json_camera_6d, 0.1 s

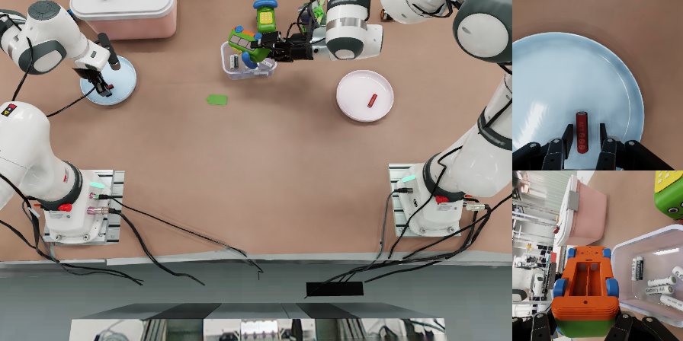R 4 -364 1028, -91 -7 41, 39 16 91, 61. L -504 -273 1144, 0 30 95, 47 84 -27, 37. Camera 1030, -1 -28 -96
{"right": {"position": [0.004, -0.364, 1.028], "rotation": [0.131, -0.985, 0.114, 0.392, 0.157, 0.906], "gripper": 0.061}, "left": {"position": [-0.504, -0.273, 1.144], "rotation": [0.885, -0.444, 0.140, 0.466, 0.842, -0.271], "gripper": 0.037}}

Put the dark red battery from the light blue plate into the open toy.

{"right": {"position": [0.010, -0.346, 1.018], "rotation": [-0.011, -0.998, -0.066, 0.434, -0.064, 0.898], "gripper": 0.021}, "left": {"position": [-0.500, -0.281, 1.148], "rotation": [0.884, -0.452, 0.121, 0.467, 0.847, -0.253], "gripper": 0.036}}
